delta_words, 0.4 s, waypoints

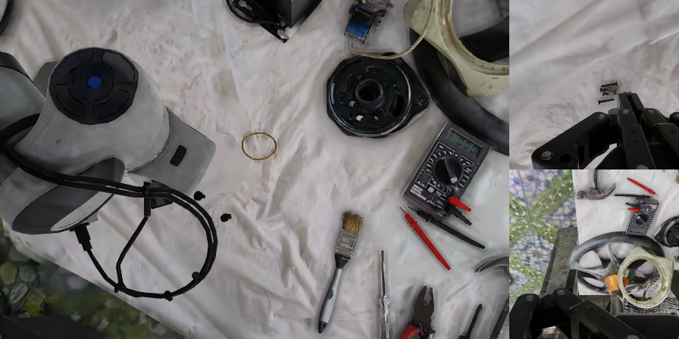R 299 500 -47, 20 90 40, -89 0 45, 88. L -129 824 169, 0 100 -1, -29 1 96, 6. Camera 886, 0 98 20, 100 0 0

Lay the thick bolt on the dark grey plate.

L left 122 down 5 away 83 ccw 8 close 6
